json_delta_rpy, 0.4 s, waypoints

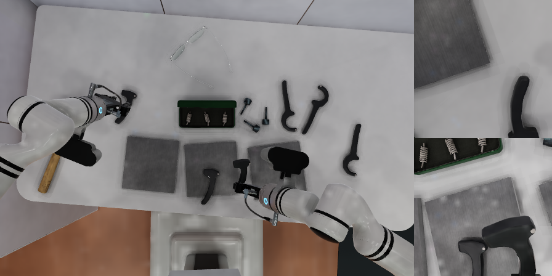R 221 -96 75, 5 34 -94, -20 -92 -34, 15. L 446 224 88, 25 -12 -96, 43 90 0, 33. Camera 303 -5 868, 6 0 -100, -2 -100 0

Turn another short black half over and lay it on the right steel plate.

{"right": {"position": {"x": -24.9, "y": -35.9, "z": -3.8}, "rotation": {"roll": -5.6, "pitch": 20.5, "yaw": -8.8}, "grip": 0.00}, "left": {"position": {"x": 0.9, "y": 0.9, "z": -0.2}, "rotation": {"roll": 0.1, "pitch": -0.1, "yaw": 0.0}, "grip": 0.54}}
